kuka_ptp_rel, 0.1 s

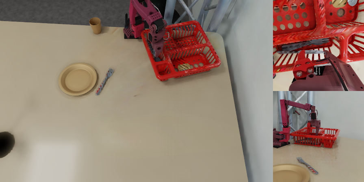R joints -34 -6 17 73 159, 160 97 65, 6 3 -100, 99 14 6, 42. Camera 694 11 740, -45 0 -89, 0 100 0

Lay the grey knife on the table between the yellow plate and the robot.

PTP_REL {A1 -0.03, A2 -0.94, A3 -0.42, A4 1.61, A5 0.01}
GRIP(32.3)
